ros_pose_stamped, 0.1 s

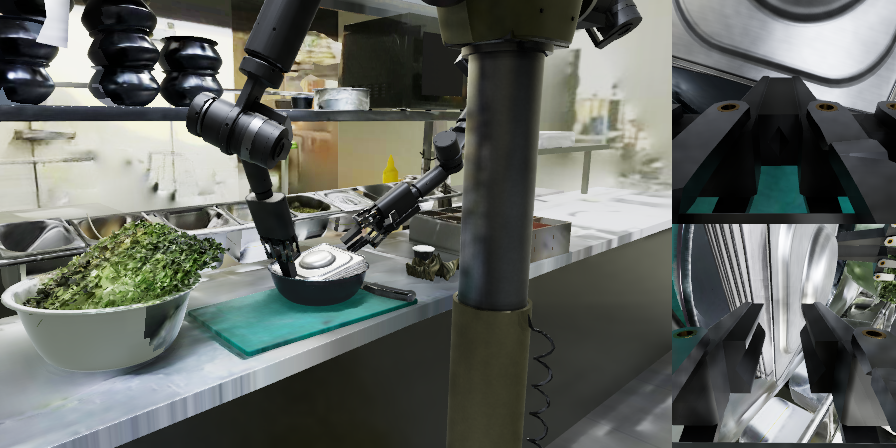R 384 49 137, 32 76 -57, -2 60 80, 22. L 385 235 97, 9 -37 -92, -97 -26 1, 0. Camera -590 922 444, 75 -63 -19, -65 -76 0
right_pose: {position: {x: 0.3836, y: 0.0493, z: 0.1368}, orientation: {x: 0.064, y: 0.883, z: 0.441, w: 0.148}}
right_gripper: {position: 0.0223}
left_pose: {position: {x: 0.3853, y: 0.2348, z: 0.0970}, orientation: {x: 0.779, y: -0.596, z: 0.152, w: 0.120}}
left_gripper: {position: 0.0000}

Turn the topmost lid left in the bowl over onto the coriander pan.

right_pose: {position: {x: 0.3842, y: 0.0510, z: 0.1357}, orientation: {x: 0.064, y: 0.883, z: 0.441, w: 0.146}}
right_gripper: {position: 0.0239}
